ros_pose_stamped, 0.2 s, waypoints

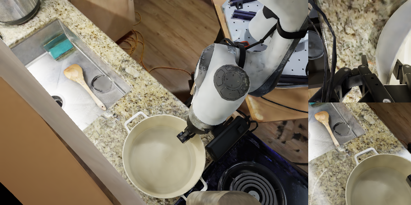R 368 338 211, 7 4 -100, 86 50 9, 37. Camera 514 489 911, -6 -37 -93, -99 15 0
pose: {position: {x: 0.3684, y: 0.3380, z: 0.2105}, orientation: {x: 0.498, y: 0.866, z: 0.038, w: 0.021}}
gripper: {position: 0.0370}

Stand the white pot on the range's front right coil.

pose: {position: {x: 0.3684, y: 0.3381, z: 0.2106}, orientation: {x: 0.498, y: 0.866, z: 0.039, w: 0.022}}
gripper: {position: 0.0000}
